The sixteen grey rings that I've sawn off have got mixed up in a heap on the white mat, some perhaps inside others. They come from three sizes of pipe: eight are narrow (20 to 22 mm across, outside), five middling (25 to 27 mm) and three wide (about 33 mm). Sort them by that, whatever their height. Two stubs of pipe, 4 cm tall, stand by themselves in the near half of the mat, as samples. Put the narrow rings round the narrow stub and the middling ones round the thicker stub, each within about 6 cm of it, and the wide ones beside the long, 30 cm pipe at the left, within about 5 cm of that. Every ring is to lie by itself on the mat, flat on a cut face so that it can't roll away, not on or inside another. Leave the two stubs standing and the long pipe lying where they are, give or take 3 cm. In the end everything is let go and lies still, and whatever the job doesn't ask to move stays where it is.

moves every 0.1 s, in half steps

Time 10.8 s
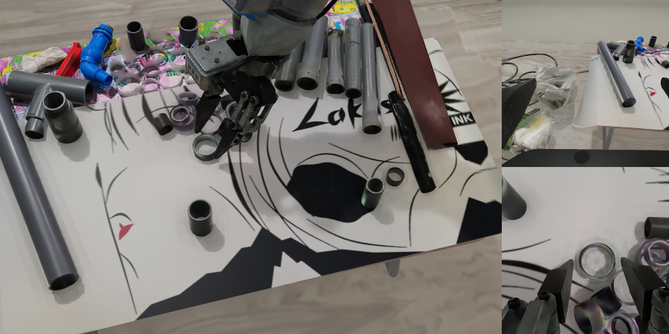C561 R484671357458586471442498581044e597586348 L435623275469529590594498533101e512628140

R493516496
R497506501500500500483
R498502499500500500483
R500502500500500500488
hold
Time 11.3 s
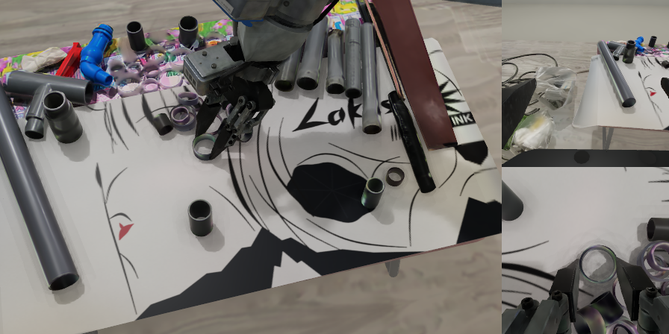C561 R484672356458586471442498581032e597587348 L435623275469529590594498533101e512628140

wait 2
R500484500500500500506
R500466500
R499444502
R497434501
R496456500
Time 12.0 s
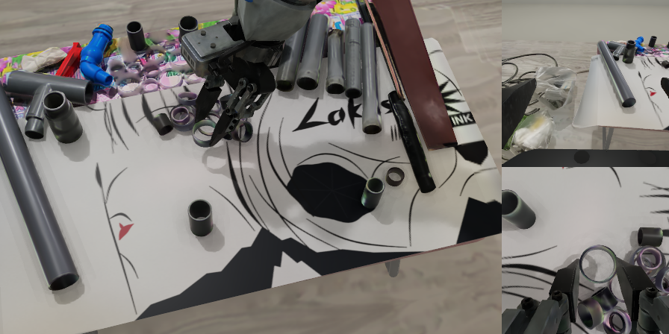C561 R484663357458586472442499581032e597583348 L435623275469529590594498533101e512628140

R496482500
R501496498
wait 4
R476500486
R452502475
R416506453501496503500
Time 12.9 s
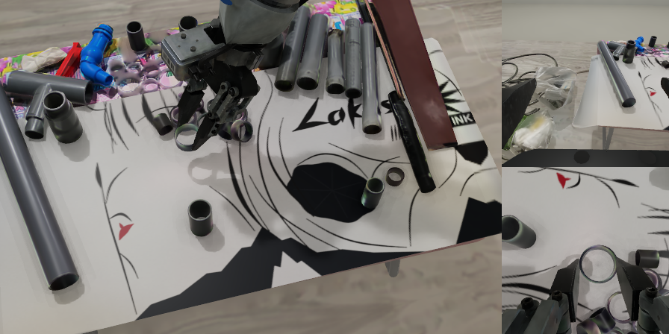C561 R477662353458586472441498581032e592583347 L435623275469529590594498533101e512628140

R398510445503496504500
R391512436501496503500
R392512439500496504500
R404522450
R418532458501498503500
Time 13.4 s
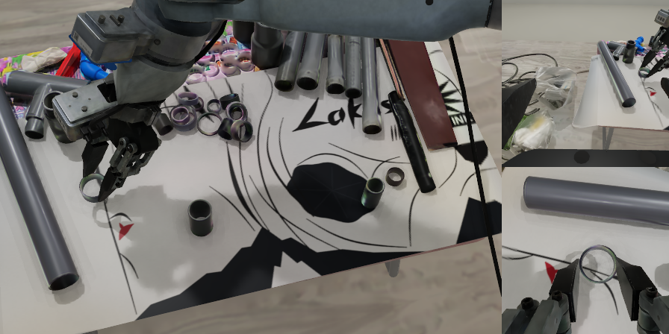C561 R451666337456585470438495578032e571587341 L435623275469529590594498533101e512628140

R452536480
R481538494
R498528508
R500518500
R499508502501500498514
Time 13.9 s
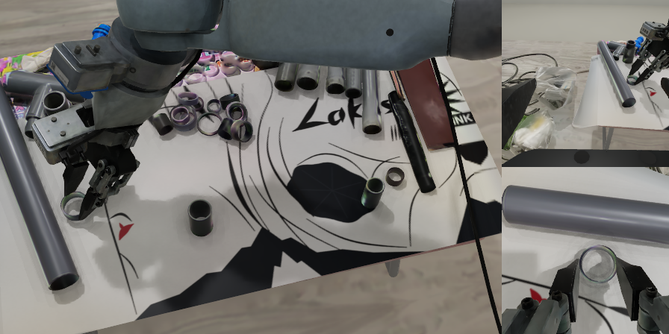C561 R446671335456585470438495578033e565590337 L435623275469529590594498533101e512628140

R500506500501500498508
R500502500502500501505
hold
hold
hold
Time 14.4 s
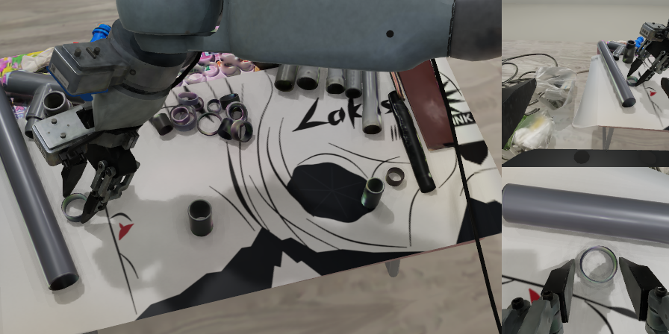C561 R446672335456585471438494578041e566589338 L435623275469529590594498533101e512628140

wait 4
R510480506504496500500
R524460511508492502500
R558458531526472508495
R591470542541456512495
R599484540547450515500
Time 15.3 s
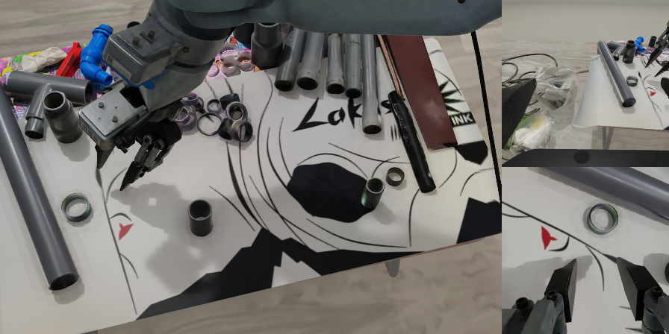C561 R460665344455587481424474559037e580583345 L435623275469529590594498533101e512628140

R592488529548446516500
R588494522548446513500
R587494524548448513500e602482514
R588494527547448515500e609488506
R587494524545448514500
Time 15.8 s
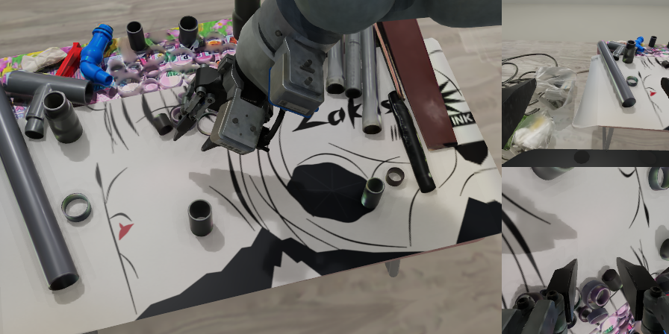C561 R482664355448585498415448500036e607576349 L435623275469529590594498533101e512628140

R594494528545450514500
R597494532543452513500
R580500525528468507500
R557498514516482504500e563506483
R525496505508492502500e534510489
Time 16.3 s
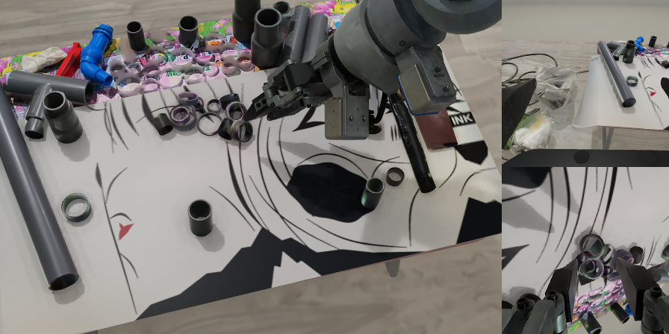C561 R501663363441580505425447459036e629573346 L435623275469529590594498533101e512628140

R507500499
R498498495
hold
hold
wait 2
R486520501503498504500
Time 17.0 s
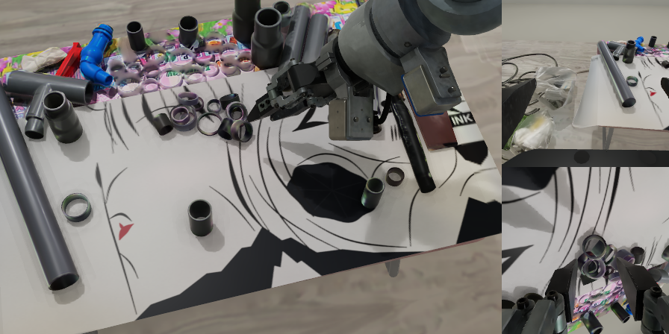C561 R500663363440580506426447459036e629574346 L435623275469529590594498533101e512628140

R474538501503496506500
R477544501
R484538505
R487522507
R494514503
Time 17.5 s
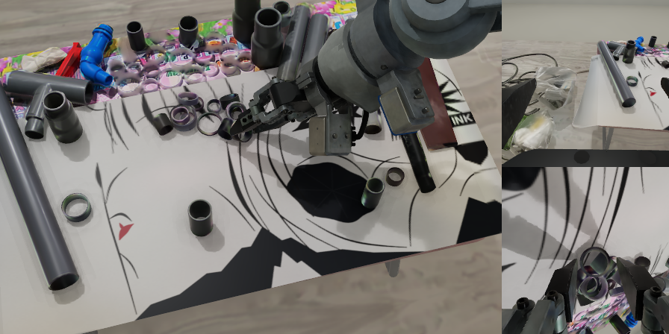C561 R495670363438578505428446457036e625578347 L435623275469529590594498533101e512628140

R498506503500500500486
R499504502500500500486
R501502503500500500490
R500502500
R502504501
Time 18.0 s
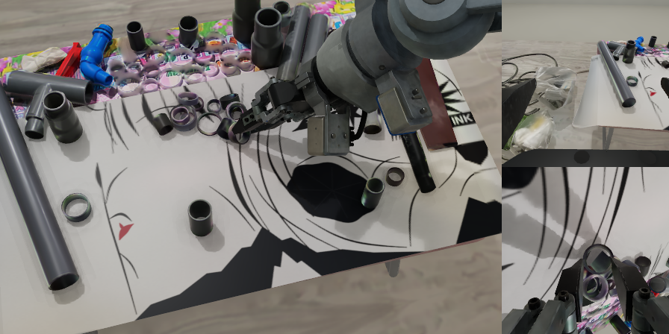C561 R495670363438578505428445457026e625578347 L435623275469529590594498533101e512628140

R502504501
R502484501501500498506
R502466501
R497444501
R496434500e518490496
R496456500e514498496
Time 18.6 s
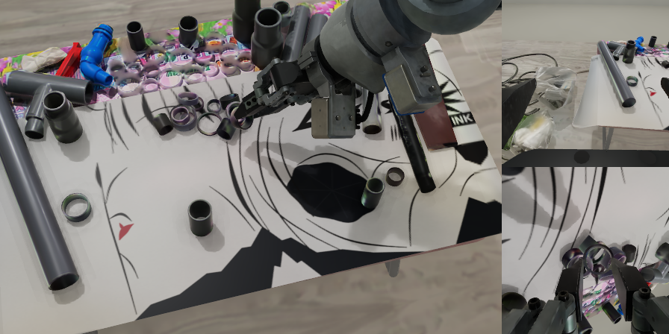C561 R496661364439579506427447457026e626576347 L435623275469529590594498533101e512628140

R494482499
R499498497
R499498497
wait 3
R489502482481518494500
R477508467461536483500
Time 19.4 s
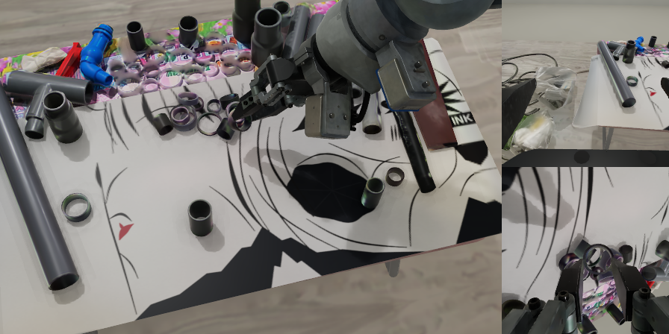C561 R495661360442582503422446470026e624576347 L435623275469529590594498533101e512628140

R468506463454542479500
R469504473451548477500
R472506480449552476500
R472508480448550478500e436534500
R477512480448550478500e440542496
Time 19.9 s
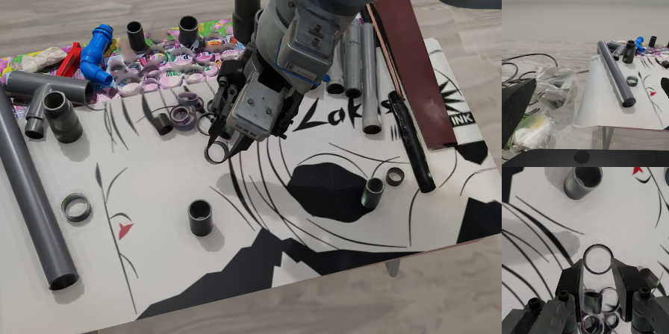C561 R488663350459589483412465531026e606581349 L435623275469529590594498533101e512628140

R475514479447552477500
R473520475448552475500
R471526474448552475500
R479536481468532484500
R487540490490512494500
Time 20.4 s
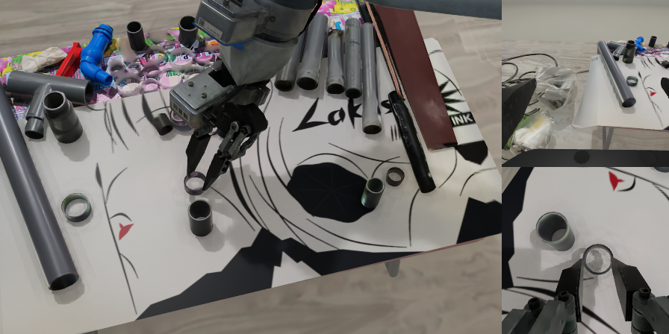C561 R482668342464585462428500569026e594589347 L435623275469529590594498533101e512628140

R494528494
R499516497
R499508502500502500514
R499504502500502500508
R502502501500500500505
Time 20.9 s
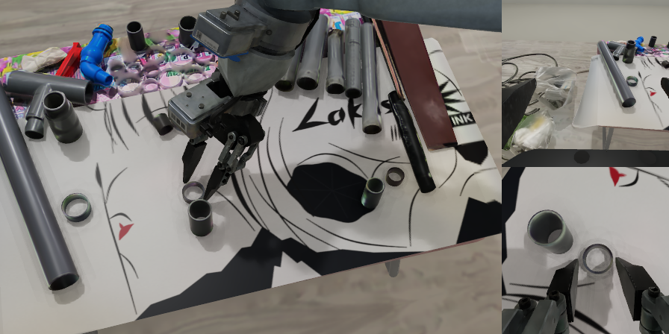C561 R482671341464585462428501570035e593590346 L435623275469529590594498533101e512628140

hold
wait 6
R507480513507490499500
R513458526516480500500
R516452548530460503500
R525464558542442503500
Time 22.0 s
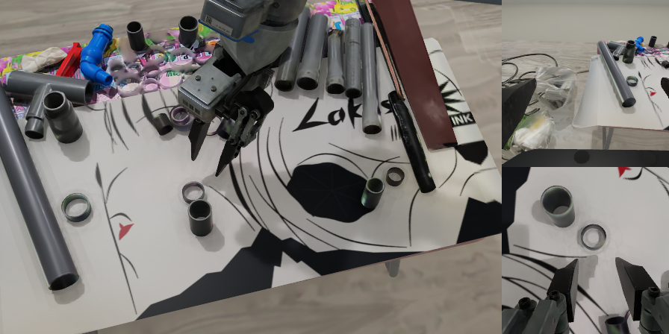C561 R486665349471591469415490551035e592584348 L435623275469529590594498533101e512628140

R525476558546438503500
R523480552546438503500
R527484550546438503500
R530484553546438503500
R527484545536450502500e525458505
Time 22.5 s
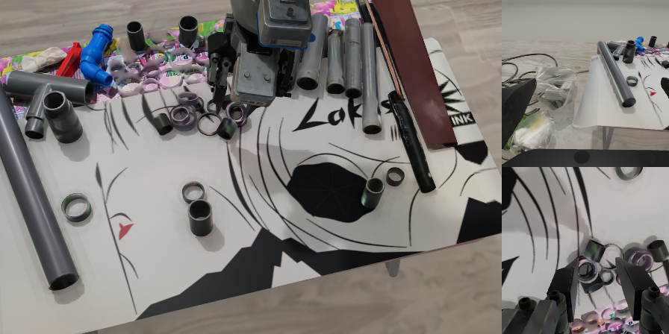C561 R494662365479598496403478491035e594573349 L435623275469529590594498533101e512628140

R522486538527462501500e523466504
R514492524516480500500
R505496503504494500500
R498498495
hold
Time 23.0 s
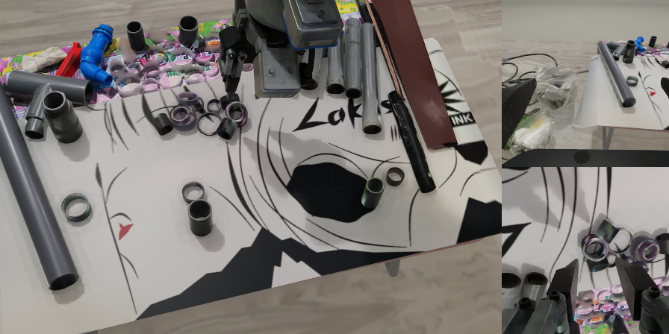C561 R496660369479598502405480476035e597569350 L435623275469529590594498533101e512628140

hold
R497498498
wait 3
R493520501500506500500
R490542501502510501500
R494548499500506500500
R497538501
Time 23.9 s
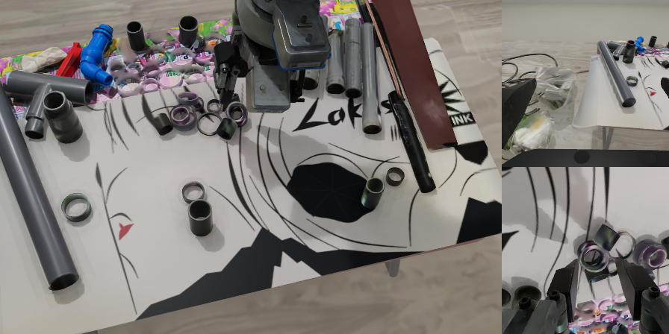C561 R494667369478597504404479480035e595572350 L435623275469529590594498533101e512628140

R496522503
R501514503
R501508503500502500486
R501504503500502500486
R502502501501500498490
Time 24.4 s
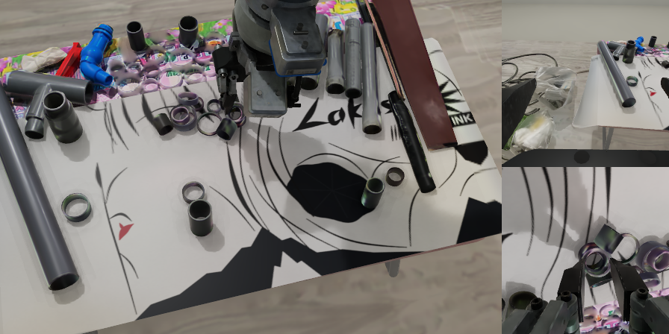C561 R494669369478597504404479480023e594573349 L435623275469529590594498533101e512628140

hold
hold
hold
R502486501
R500472500
R497454501
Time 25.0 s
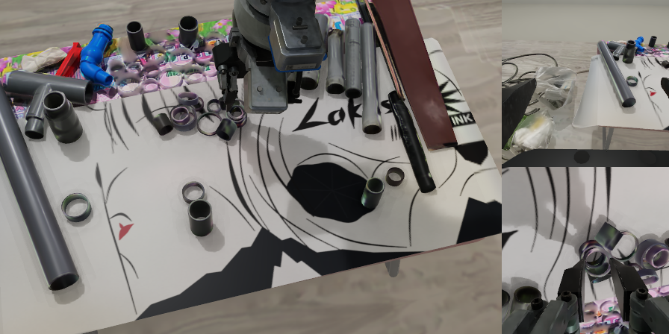C561 R494666369479598504404480480023e594572349 L435623275469529590594498533101e512628140

R497446501
R497464501
R496486500
hold
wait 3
R498504467481514496495
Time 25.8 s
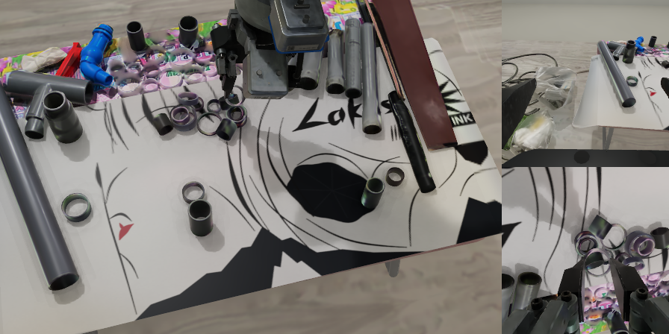C561 R494661368479598502404480483023e594570349 L435623275469529590594498533101e512628140

R495510435463526493507
R491514426449538489500
R494516425440548484500
R494526425438550483500
R494534421437550485500
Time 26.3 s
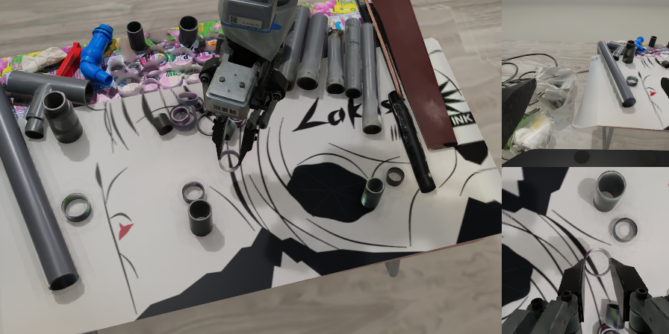C561 R492664345483590459404494527023e587578348 L435623275469529590594498533101e512628140

R497544443459532491500e486534492
R499548469482514495500e489514496
R501532489497504496500
R501520498
R502508501500500500514
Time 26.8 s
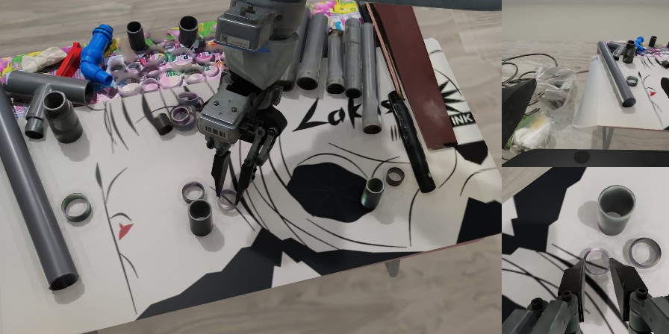C561 R492672339481584450407502537025e585583347 L435623275469529590594498533101e512628140

R502504501500500500508
R501502503500500500505
hold
Re496492500
Re496490500
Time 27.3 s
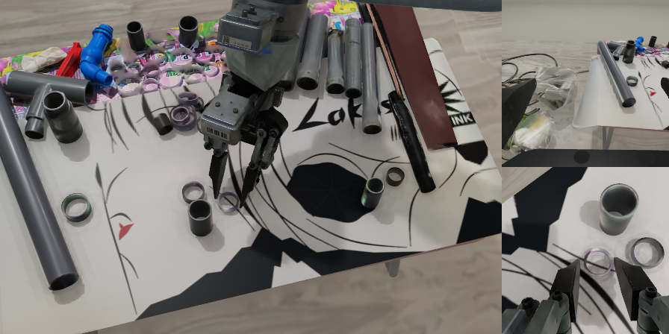C561 R492672339481584449407502537032e585583347 L435623275469529590594498533101e512628140

hold
hold
hold
hold
hold
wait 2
